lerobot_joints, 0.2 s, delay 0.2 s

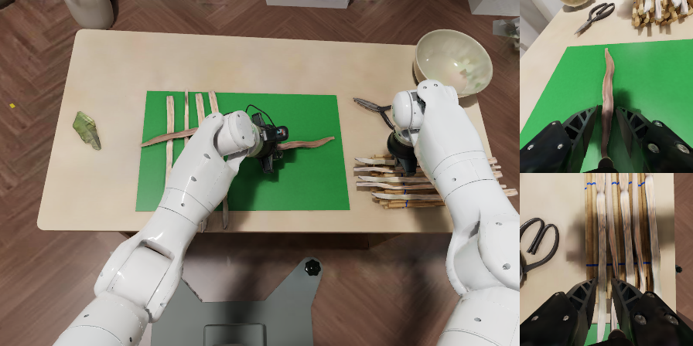R joints -18 -51 5 -47 162 -8 -78, 525 -393 60, 0 -23 -97, -100 -6 1, 21. L joints 50 -98 -66 -48 40 22 -55, 560 -93 30, 31 -52 -80, -95 -25 -20, 29. Camera 150 11 890, 36 -7 -93, 3 -100 8
{"right_j1.pos": -18.1, "right_j2.pos": -50.8, "right_j3.pos": 5.1, "right_j4.pos": -47.2, "right_j5.pos": 162.3, "right_j6.pos": -7.6, "right_j7.pos": -77.9, "right_grip.pos": 25, "left_j1.pos": 49.8, "left_j2.pos": -98.0, "left_j3.pos": -65.6, "left_j4.pos": -47.9, "left_j5.pos": 40.1, "left_j6.pos": 22.2, "left_j7.pos": -54.7, "left_grip.pos": 34}

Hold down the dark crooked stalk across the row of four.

{"right_j1.pos": -16.4, "right_j2.pos": -45.1, "right_j3.pos": 3.7, "right_j4.pos": -67.4, "right_j5.pos": 159.0, "right_j6.pos": -10.1, "right_j7.pos": -79.1, "right_grip.pos": 25, "left_j1.pos": 55.4, "left_j2.pos": -87.1, "left_j3.pos": -67.4, "left_j4.pos": -66.0, "left_j5.pos": 39.1, "left_j6.pos": 25.0, "left_j7.pos": -65.4, "left_grip.pos": 35}
